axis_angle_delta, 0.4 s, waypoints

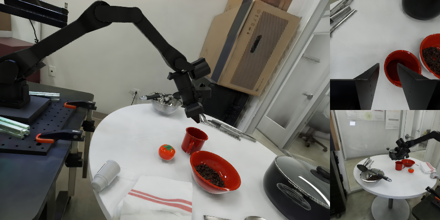R 601 8 126, 62 -14 -77, -23 -97 0, 32. Camera 273 -514 359, 31 87 -37, 93 -21 29

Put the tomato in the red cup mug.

position: -0.6 -0.4 2.0; rotation: 0.40 0.57 0.72 0.2; gripper: 3.2
